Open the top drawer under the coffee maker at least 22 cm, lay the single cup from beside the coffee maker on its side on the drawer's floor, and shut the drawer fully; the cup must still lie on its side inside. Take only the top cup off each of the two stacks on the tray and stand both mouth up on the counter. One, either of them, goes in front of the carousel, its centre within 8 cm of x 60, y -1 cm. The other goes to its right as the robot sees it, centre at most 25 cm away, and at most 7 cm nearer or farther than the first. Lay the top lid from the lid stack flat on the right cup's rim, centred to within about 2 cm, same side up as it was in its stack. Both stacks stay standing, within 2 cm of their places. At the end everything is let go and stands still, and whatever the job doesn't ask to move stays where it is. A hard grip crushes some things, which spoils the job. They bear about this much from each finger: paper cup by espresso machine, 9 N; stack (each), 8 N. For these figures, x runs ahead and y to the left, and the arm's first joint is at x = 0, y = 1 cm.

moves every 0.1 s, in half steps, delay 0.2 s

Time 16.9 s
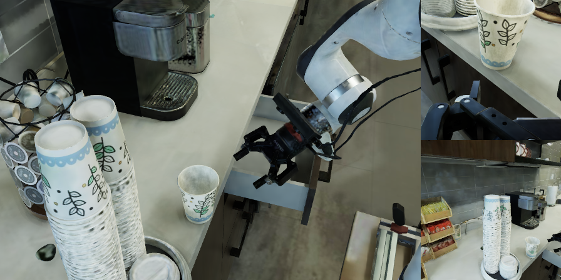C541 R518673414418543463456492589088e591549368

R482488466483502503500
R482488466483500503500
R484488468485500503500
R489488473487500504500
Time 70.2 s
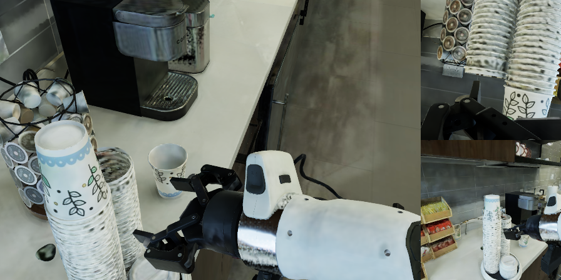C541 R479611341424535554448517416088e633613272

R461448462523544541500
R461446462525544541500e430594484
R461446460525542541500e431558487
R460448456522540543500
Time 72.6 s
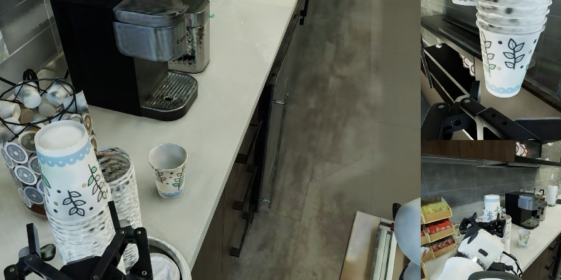C541 R460596329466478591406501465088e600630264

R507494497
R504498501
hold
hold
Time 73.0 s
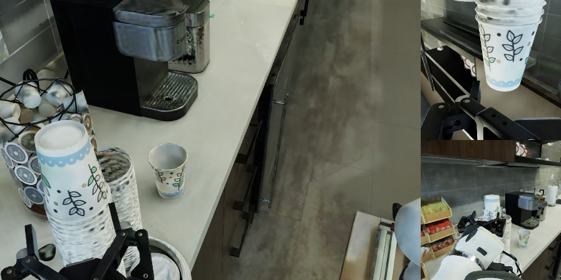C541 R461595327466480592406499465088e601628264

hold
hold
hold
hold
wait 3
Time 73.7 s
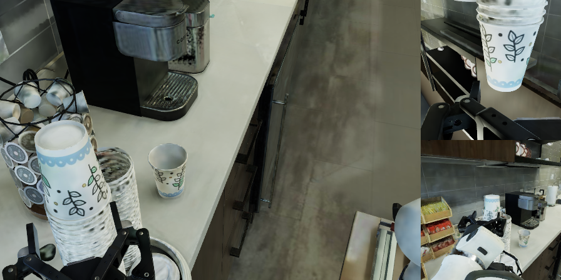C541 R461595327466480592406499465088e601628264

hold
hold
hold
hold
hold
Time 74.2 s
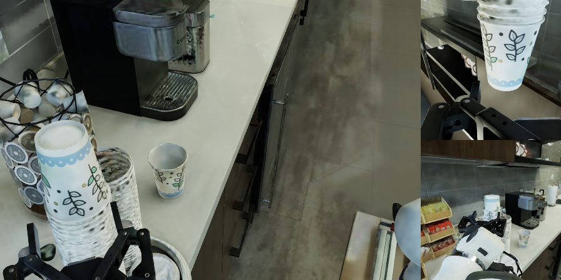C541 R461595327466479592406499465088e601628264

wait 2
R490496529
R483490558
R477486577
R476484571e475444503
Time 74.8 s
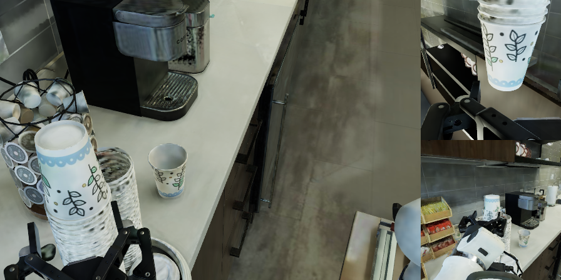C541 R461595329466479592406500465088e600629264

R476480561e477430504
R476486548
R476496542490496498500
R476500538490496498500e488422508
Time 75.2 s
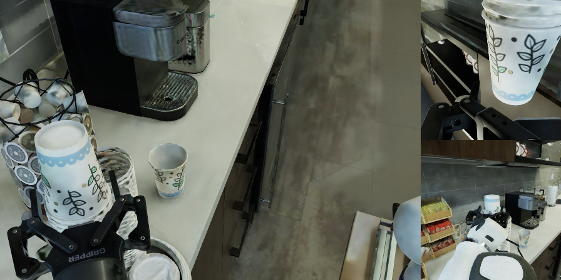C541 R459592339468475591406500467088e596627264

R479498533492496498500e488426508
R480500529492496498500
R481506525490496498500
R481506523490496498500
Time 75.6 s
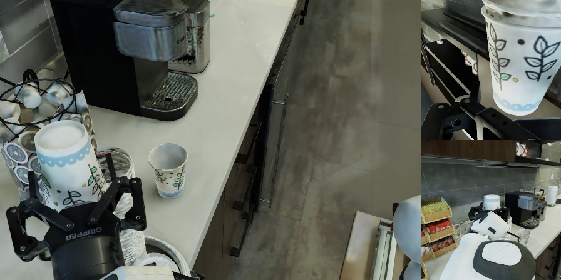C541 R457590344467475591406500466088e595621265

R482504521492496500500e490446510
R482502521494498501500e488446510
R482504517494498501500
R484508511492498498500
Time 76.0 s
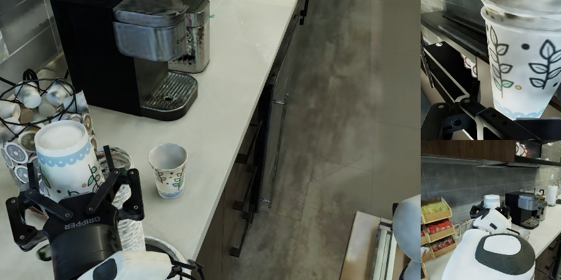C541 R456589347467476591406500466088e594617265

R485508505492496498500
R485508501494496499500
R486508499494496499500
R488508500494498501500
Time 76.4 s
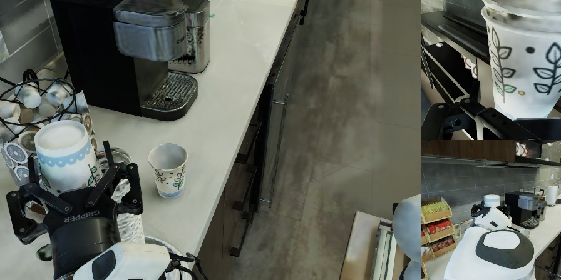C541 R456589348467477591406500466088e593614266

R490506500494498501500
R492502500
R494500501
R496500499
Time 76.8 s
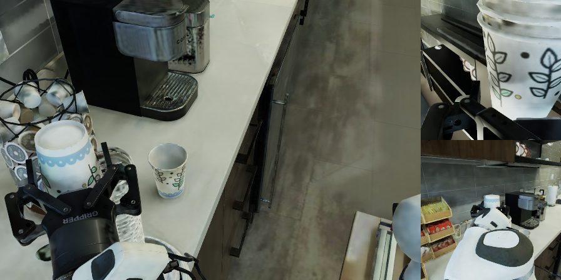C541 R455590348466478591406500465088e593613266

hold
hold
hold
hold
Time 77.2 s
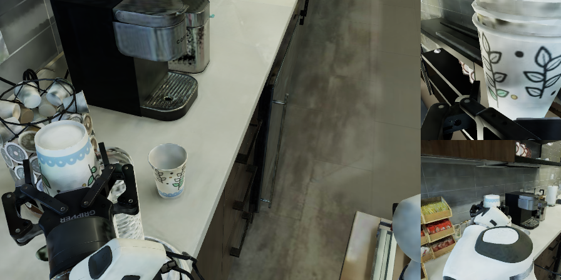C541 R454590348465480592407499464088e593611267

hold
R502496500
R502496498
R502502498502502500486
R504506499502502500486
R504512499502502500489
R504514499
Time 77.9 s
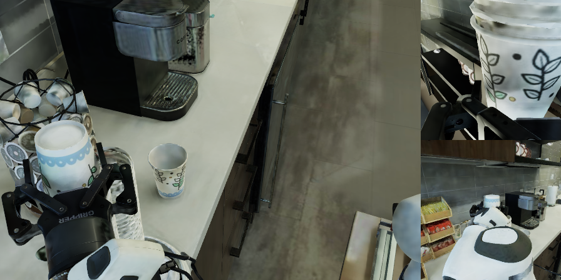C541 R453591348465480592407499464080e592611267

R506514499e504498499
R506516499e504496501
R506516499
R504520499
